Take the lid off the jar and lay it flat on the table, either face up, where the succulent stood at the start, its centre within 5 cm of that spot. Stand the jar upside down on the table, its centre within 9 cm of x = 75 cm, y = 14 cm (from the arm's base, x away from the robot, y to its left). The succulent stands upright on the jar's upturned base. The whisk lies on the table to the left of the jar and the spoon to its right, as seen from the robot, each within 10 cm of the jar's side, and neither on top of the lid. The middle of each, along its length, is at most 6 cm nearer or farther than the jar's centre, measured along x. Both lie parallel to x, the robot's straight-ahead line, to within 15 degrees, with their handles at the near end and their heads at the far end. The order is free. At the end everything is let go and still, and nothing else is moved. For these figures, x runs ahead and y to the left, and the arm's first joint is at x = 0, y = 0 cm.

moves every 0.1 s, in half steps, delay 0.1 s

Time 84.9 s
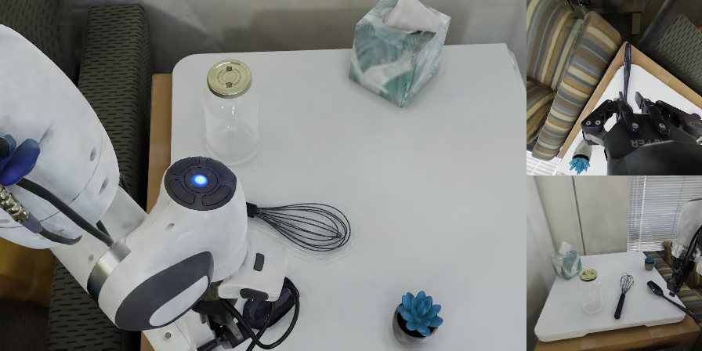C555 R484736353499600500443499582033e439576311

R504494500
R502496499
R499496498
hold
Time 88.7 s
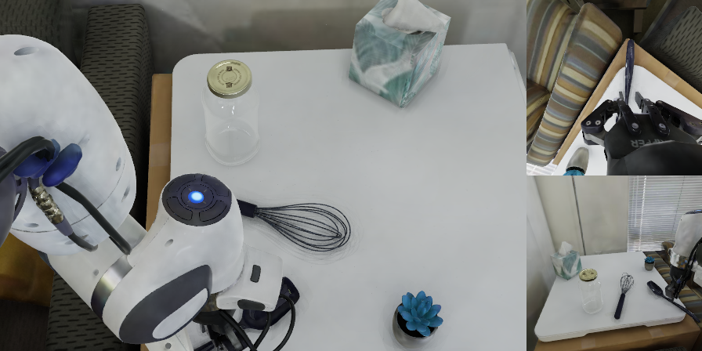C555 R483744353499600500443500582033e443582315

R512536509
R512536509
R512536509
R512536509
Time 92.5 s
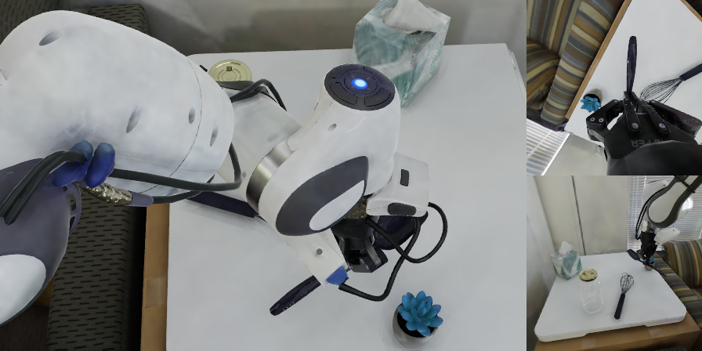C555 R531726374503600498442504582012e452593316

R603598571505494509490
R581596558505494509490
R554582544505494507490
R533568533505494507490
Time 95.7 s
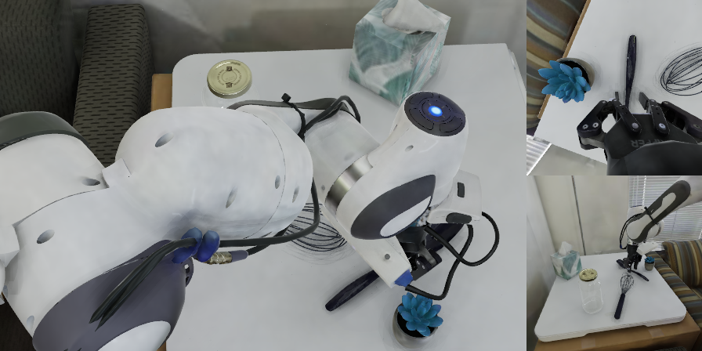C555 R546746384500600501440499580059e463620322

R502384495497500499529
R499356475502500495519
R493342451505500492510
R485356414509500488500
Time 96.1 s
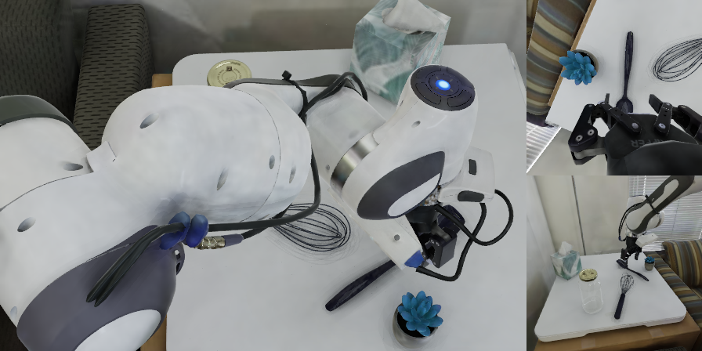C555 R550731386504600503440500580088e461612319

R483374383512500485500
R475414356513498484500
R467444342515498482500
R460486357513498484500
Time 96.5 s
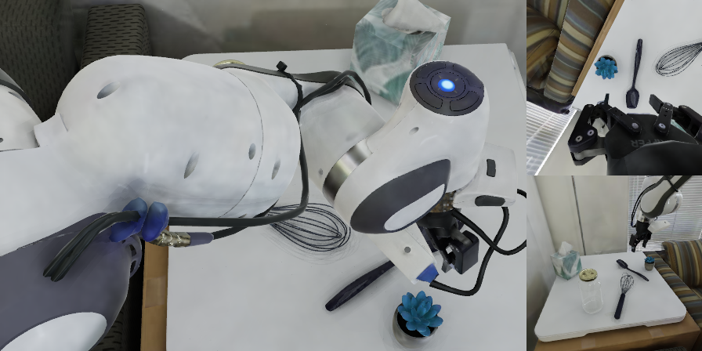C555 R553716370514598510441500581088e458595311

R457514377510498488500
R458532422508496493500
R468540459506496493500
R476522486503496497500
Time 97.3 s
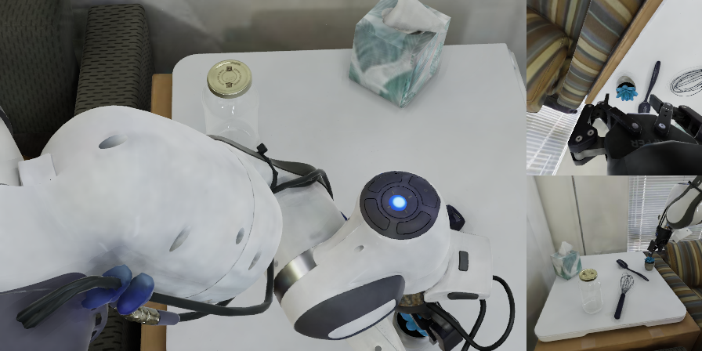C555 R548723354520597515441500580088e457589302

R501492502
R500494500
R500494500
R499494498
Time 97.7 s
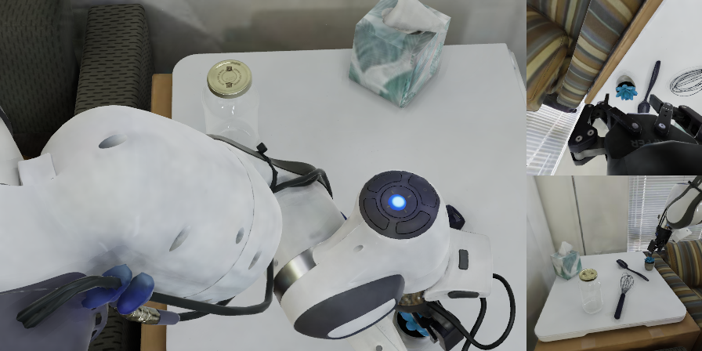C555 R548723355520597515440500580088e457589302

R499494498
R499496498
R497496499
R497498497
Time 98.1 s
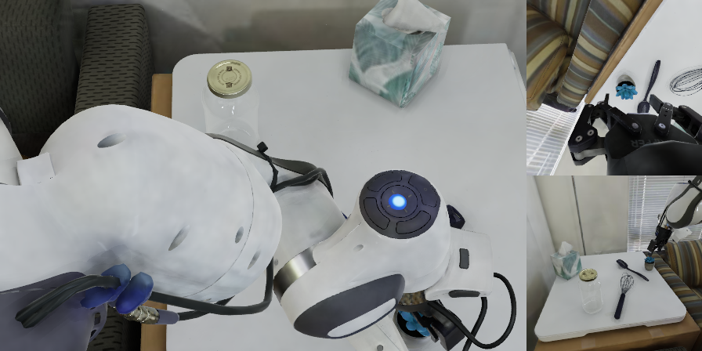C555 R548723355521597515440500580088e457588302

R497500497
R497500497
R497500497
hold
hold
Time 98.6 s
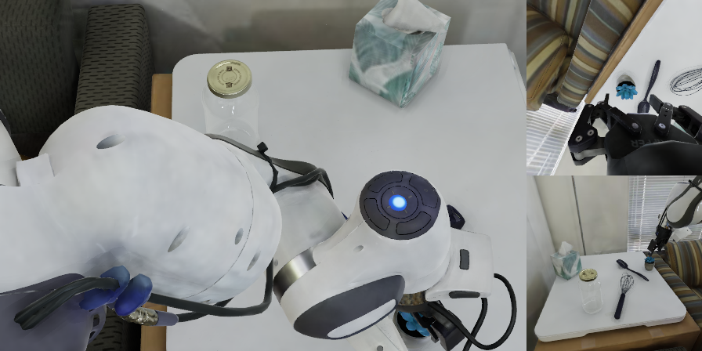C555 R548723354521597515440500580088e457589302

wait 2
R510514509
R519528517
R525556521
R530586525
R530602525
R530606523
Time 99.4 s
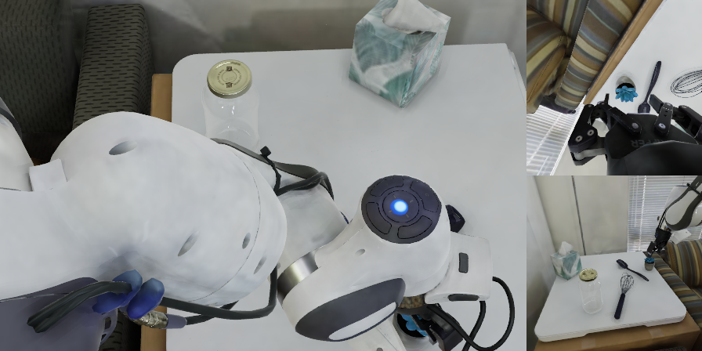C555 R548728355519597515440499580088e459592303

R531592521
R530576517
R528550513
R526532512
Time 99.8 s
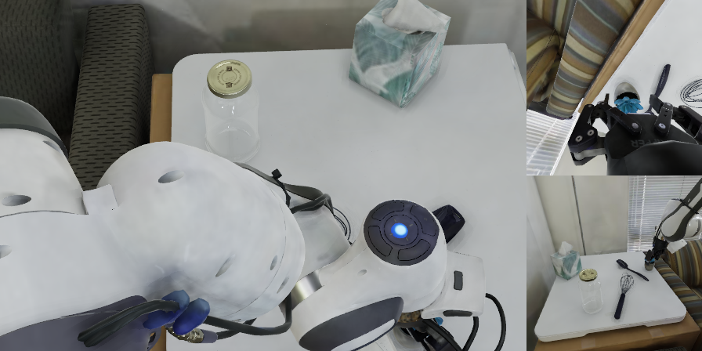C555 R548739357518597516440498580088e463599305

R525522510
R522516509
R521518510
R517518506
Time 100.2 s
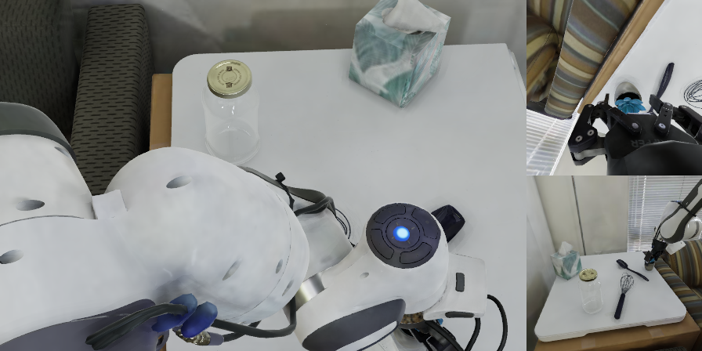C555 R550739357519597516440498580088e464601306

R512516504
R507510502
R504504499
hold
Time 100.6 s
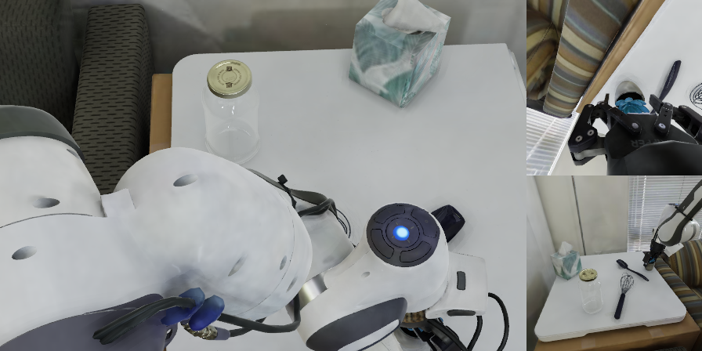C555 R552742358520597515439500579088e464604307

R499494496
R497494499
R496496500
R495496498
R495496498
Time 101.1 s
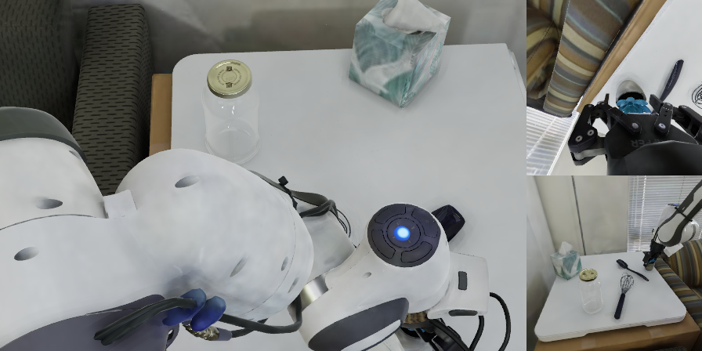C555 R552742358521597515439500579088e465604307

R495496498
R495496498
R495496498
R495496498
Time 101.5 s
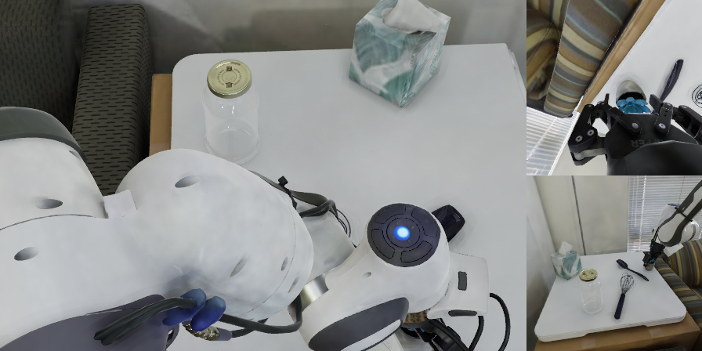C555 R552742358521597515440500580088e464604307

R495496498
R495496498
R495496498
R495496498
R497498499
hold
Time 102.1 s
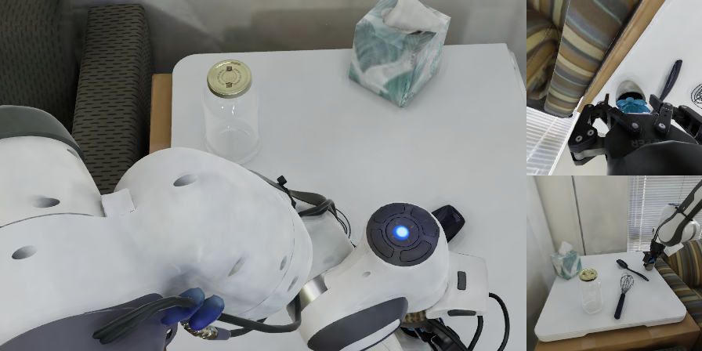C555 R552741358521597515440500580088e464604307

hold
hold
hold
R501500502503500501460
R501500502503500501460
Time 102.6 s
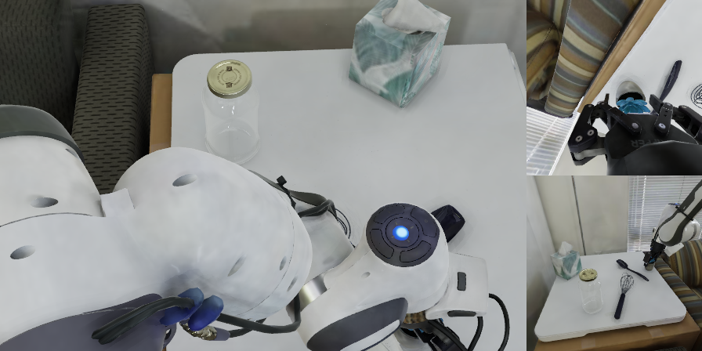C555 R552741358521597515440500580086e464603307

R501500502500500500460
R500502500500500500460
R499502503500498500460
R498502501500498500460
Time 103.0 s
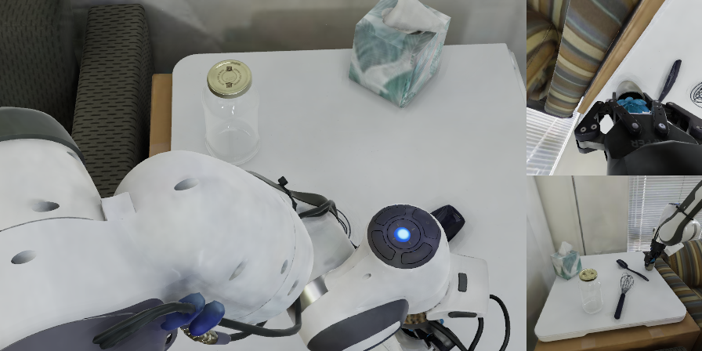C555 R552741358520597516440500580061e464603306

R498502501500498500460
R498502501500498500460
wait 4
R501484502
R503466501
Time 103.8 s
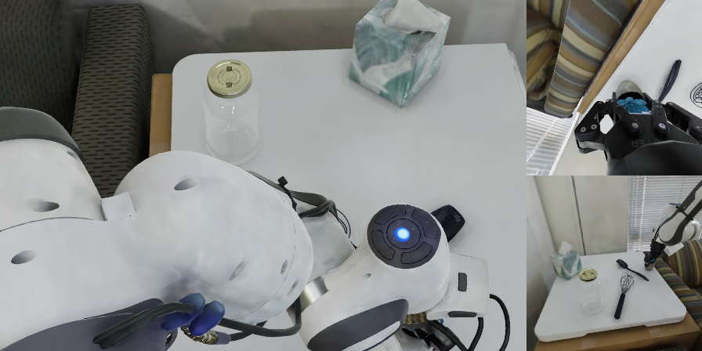C555 R552741358520597516440500580061e464603306

R524444513
R547424523
R575428536
R599440549
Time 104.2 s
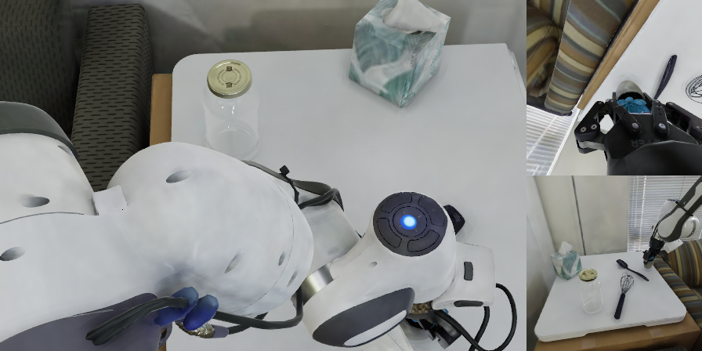C555 R555734361520597516439499579061e464602306

R605474555
R609508558
R591542552
R578564544
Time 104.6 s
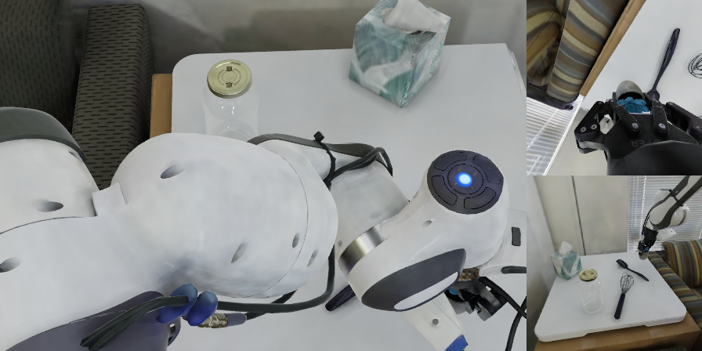C555 R566729366519597516439499580061e466607307

R557564532
R543556525
R532540518
R527526516
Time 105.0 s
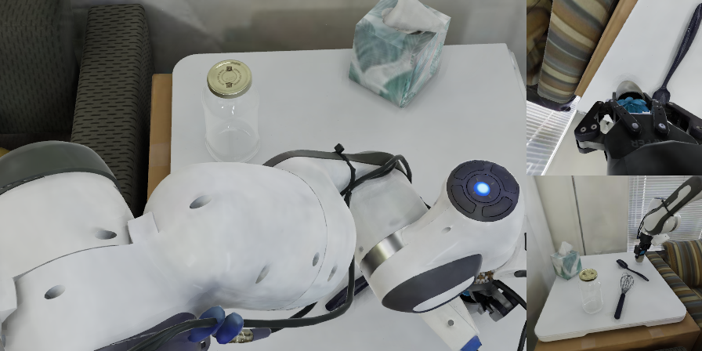C555 R570738369519597516440498580061e469617309

R524516513
R521510511
R519506510
R517504511
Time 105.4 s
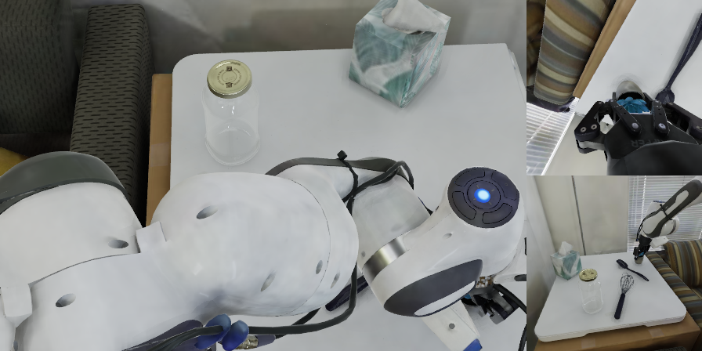C555 R571740369519597517440498580061e469620310

R516502509
R516502509
R515502507
R512502504
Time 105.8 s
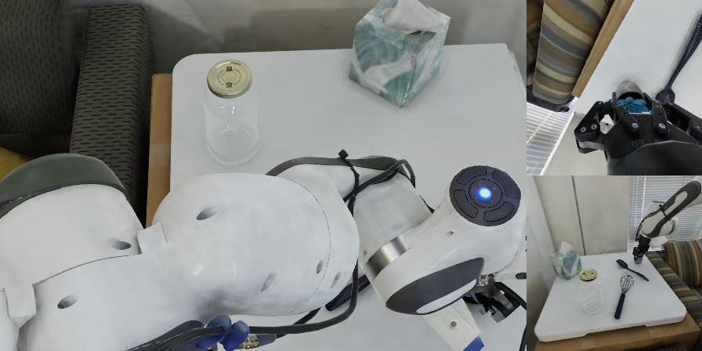C555 R572740370519597517439499580061e469622310

R509502501
R504500499
hold
hold
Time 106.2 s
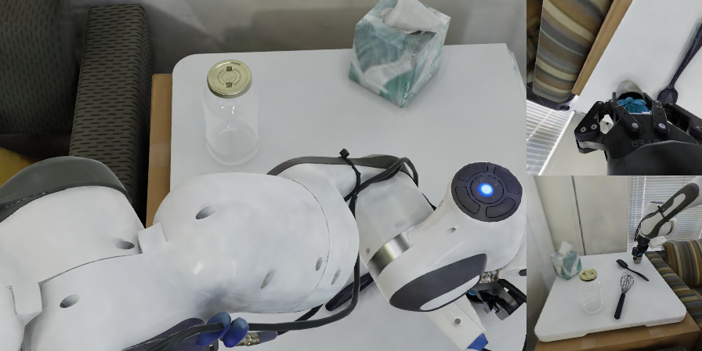C555 R573741371520597516439500579061e469623311

hold
hold
hold
hold
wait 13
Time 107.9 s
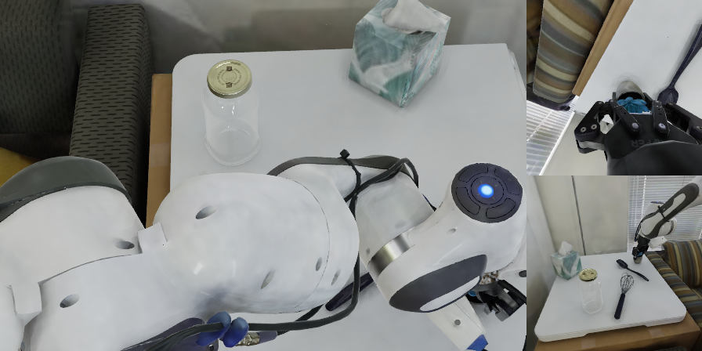C555 R573741370520597516439500580061e469623311

hold
hold
hold
hold
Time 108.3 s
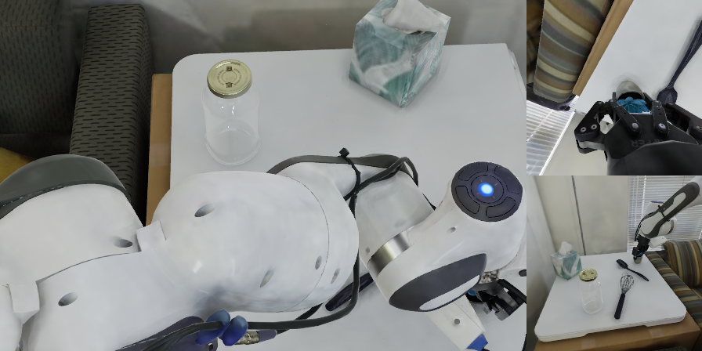C555 R573740370520597516439500580061e469623311

hold
R503500501500502500527
R503498501500502500527
R503498501500502500527
R502500499500502500520
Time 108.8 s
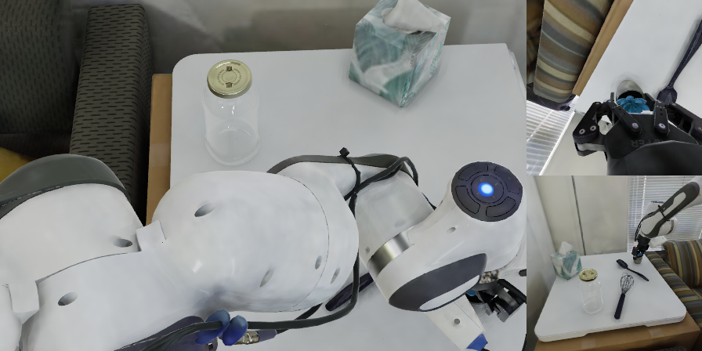C555 R573740370520597516439500580077e469622311

R500484500500500500510
R499466498
R496430500498502501500
R490400502
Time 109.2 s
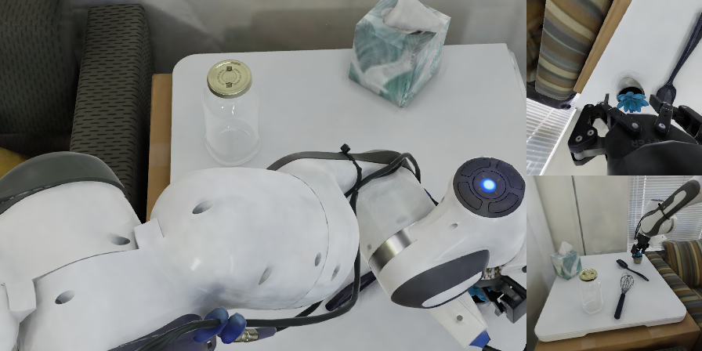C555 R574737371521596516440500580088e469620311

R461372516496508506500
R433358531495510508500
R401358549493514511500
R381366559491514512500
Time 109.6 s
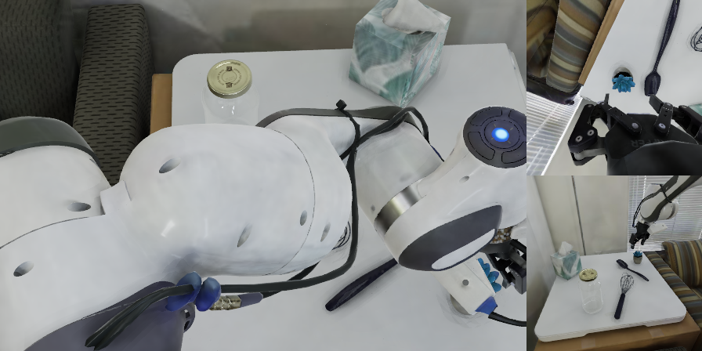C555 R570716376519597515443498582088e463607312

R370382563490516512500
R366394564489518510500
R365410567489520510500
R364420569489520510500
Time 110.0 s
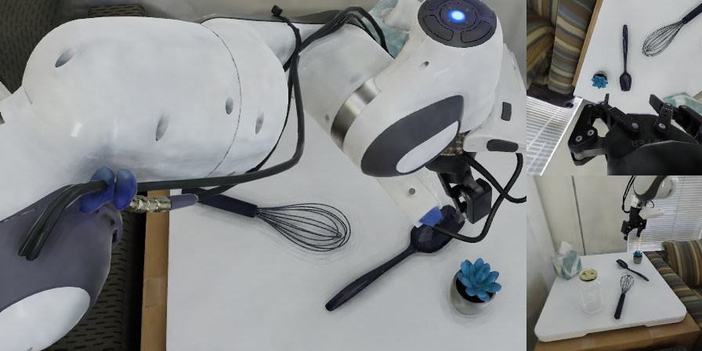C555 R551698389514598510450498587088e452592316

R363434574491520510500
R364444577491520510500
R364460582490520508500
R365470584490520508500
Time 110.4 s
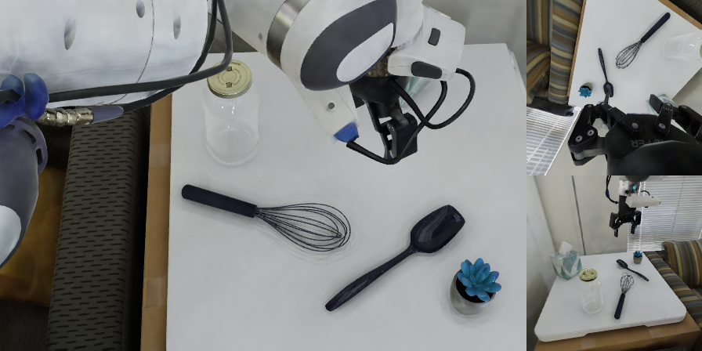C555 R529688402508600506459498591088e442585320

R367484589492518507500
R367496591492518507500
R369512595494518507500
R370522599494516507500
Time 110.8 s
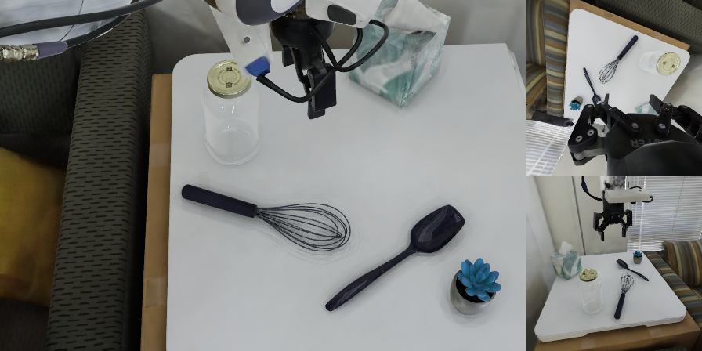C555 R506686416503600502468499595088e435583325

R382534597496514506500
R397548595498512505500
R434560575500508504500
R466566557
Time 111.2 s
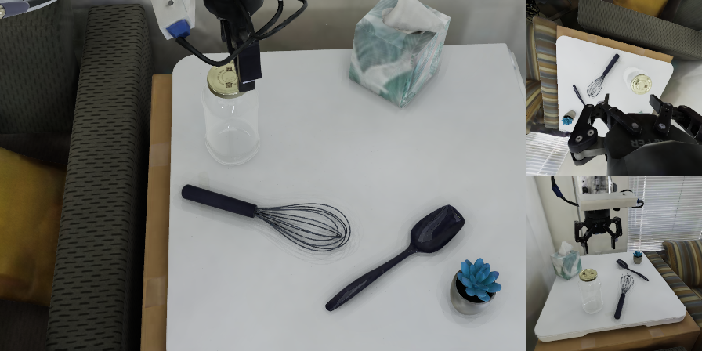C555 R487690428500600500473500596088e430584330

R497552537
R514536531
R517520530
R517512530506502498500
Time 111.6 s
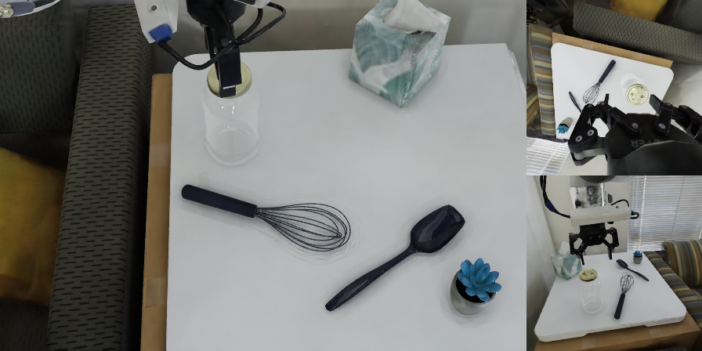C555 R484695429499600498474502597088e430587333

R517510528506502498500
R517512528
R513514523
R511512517
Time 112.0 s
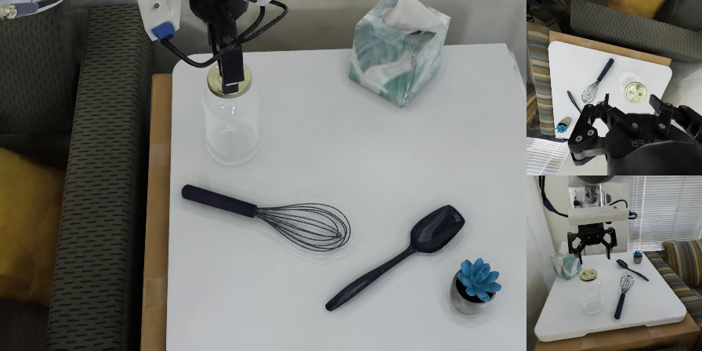C555 R486695431499600500475500597088e431588333

R506508511
R502502506
hold
R497494499
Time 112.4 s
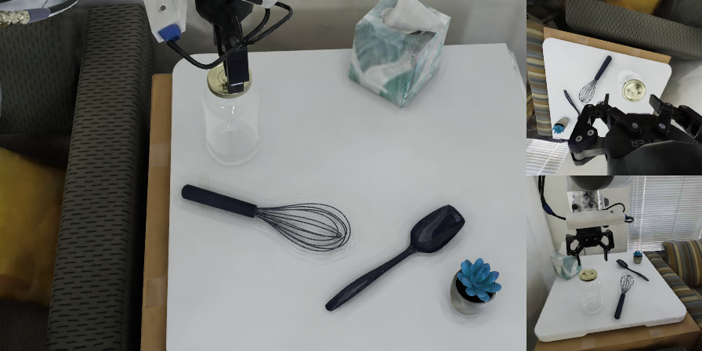C555 R487697433500600500475500597088e432590334

R497496497
R496498495
R497498492
R497498492
R497498492
R497498492
R497498492
R497498492
R498498494
R498498494
R498496494
R499496496
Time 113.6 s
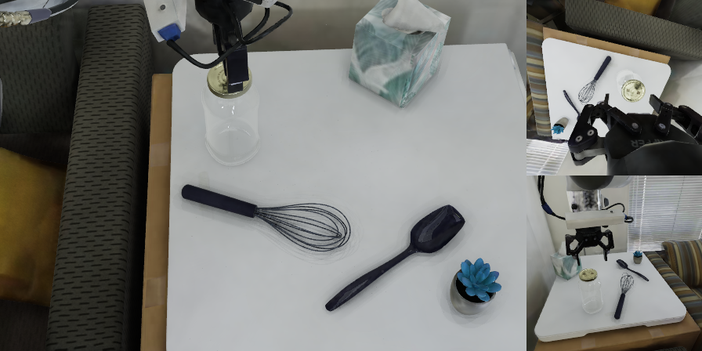C555 R486697433499600500475499597088e432590334

R499496496
hold
hold
hold
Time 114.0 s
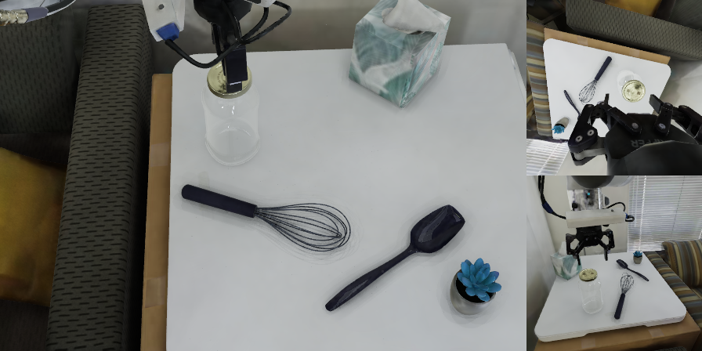C555 R486696433499600500475499597088e431589334

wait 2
R502516516
R502530533
R502554540
R505574547
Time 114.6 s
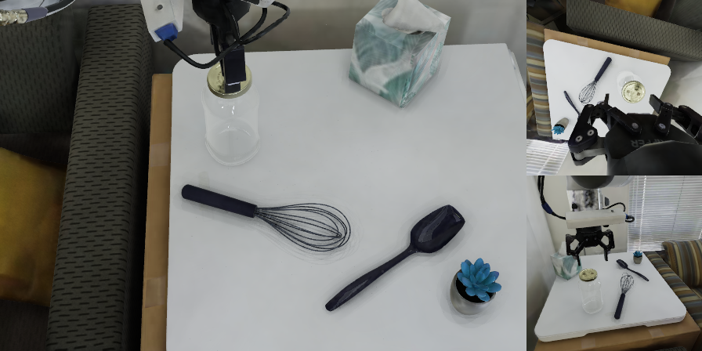C555 R485697433499600500475500597088e431590334

R510578543
R512572538
R512550534
R513530529
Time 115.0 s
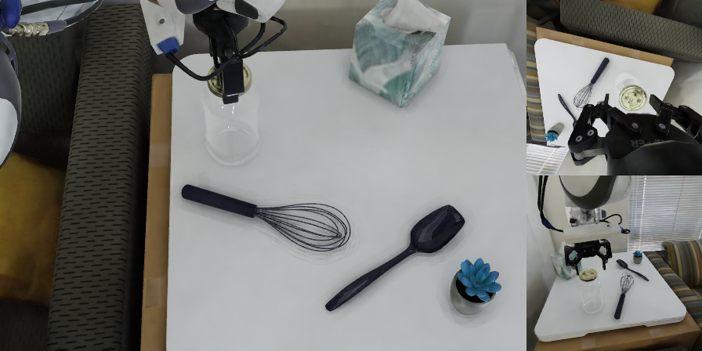C555 R485707435498600499475500597088e433595338

R512516527
R512510526
R509510524
R508512521
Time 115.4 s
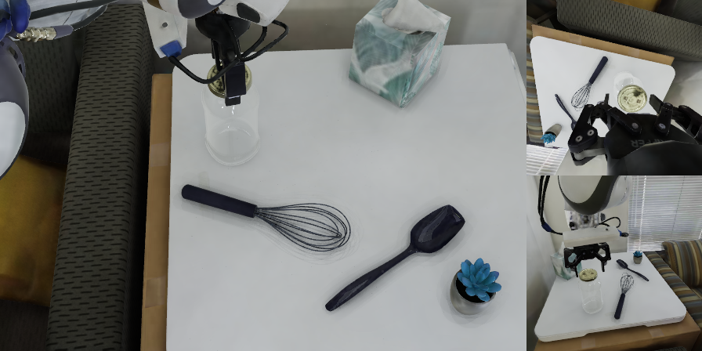C555 R485707437498600500475500597088e434597339

R507512514
R507508508
R507502502
R506498498
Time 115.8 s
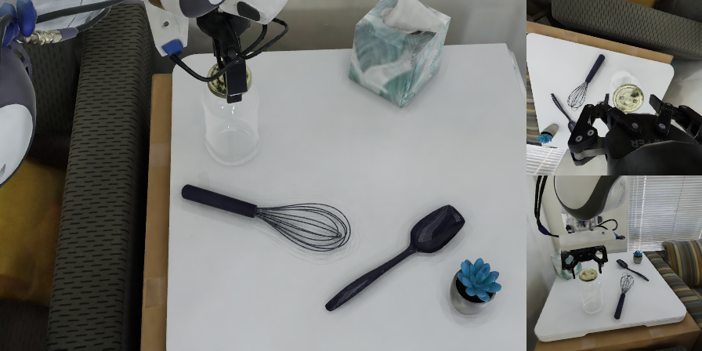C555 R486710439499600500475499597088e434600340

R502496495
R499496496
R496496495
R496496495
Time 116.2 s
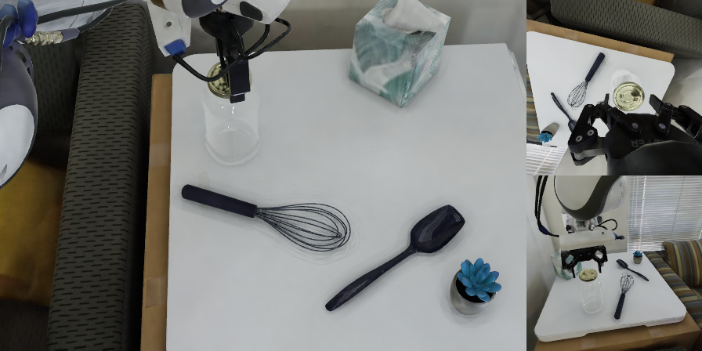C555 R487709439500600500475499597088e434600340

R496496495
R496496495
R496496495
R496496495
R498496494
R498496494
R498496494
R496498495
R496498495
R497500497
hold
